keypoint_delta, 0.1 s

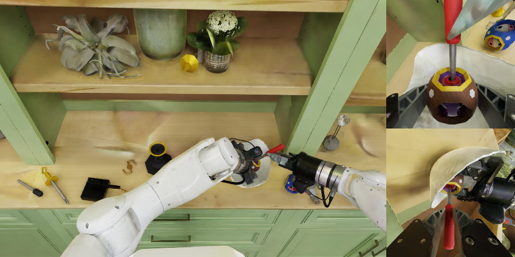R 274 785 570, -74 29 60, -64 -57 -52, 16. L 213 865 575, 49 75 45, 35 30 -88, 66. Camera 909, 2 76 65, 100 -2 0

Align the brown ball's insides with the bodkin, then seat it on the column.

R508490501490491492510509508 L500500500498498505502502495
